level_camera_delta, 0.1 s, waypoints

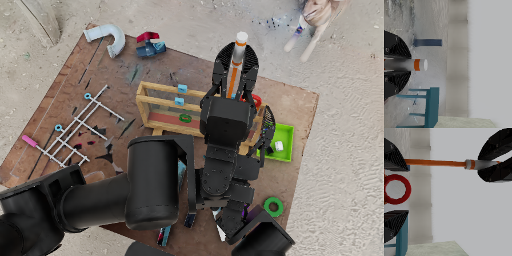R 127 621 316, 20 -31 93, 98 1 -21, 60. L 81 463 340, 21 0 98, 98 0 -21, 18. Camera 845, 0 92 39, 100 0 0

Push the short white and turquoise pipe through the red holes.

R490530440485494499502 L500500500500499500482
